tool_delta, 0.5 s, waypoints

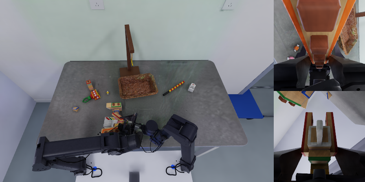R -91 804 309, -97 -9 23, -23 66 -71, 63. L -65 764 261, 7 73 68, 23 -68 70, 31. Camera 955, 1 83 56, 100 -1 0

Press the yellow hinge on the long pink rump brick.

R501500500500500500459 L503500504500500500469
